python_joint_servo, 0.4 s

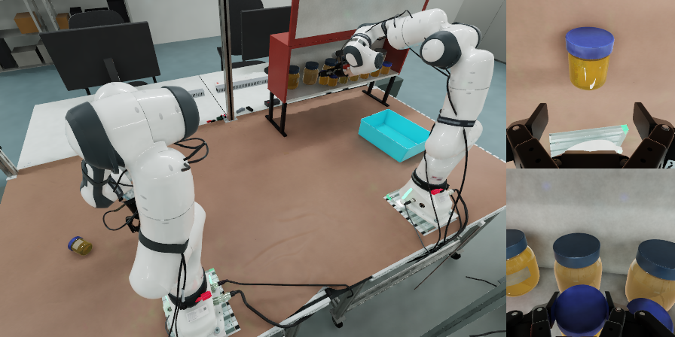R joints 9 14 -3 -106 147 178 -147, 743 -486 321, 87 11 -47, 12 -99 -1, 56. L joints 51 -9 -36 -159 -17 127 23, 265 569 97, -34 -24 -91, 13 -97 21, 88. Camera -399 491 950, 66 -31 -69, -42 -91 1
right.servo_j([0.154, 0.250, -0.054, -1.842, 2.567, 3.112, -2.570])
right.gripper.move(0.056)
left.servo_j([0.885, -0.157, -0.622, -2.780, -0.290, 2.225, 0.408])
left.gripper.move(0.088)

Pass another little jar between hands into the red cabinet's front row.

right.servo_j([0.136, 0.279, -0.032, -1.807, 2.560, 3.121, -2.573])
right.gripper.move(0.016)
left.servo_j([0.897, -0.125, -0.642, -2.764, -0.252, 2.226, 0.403])
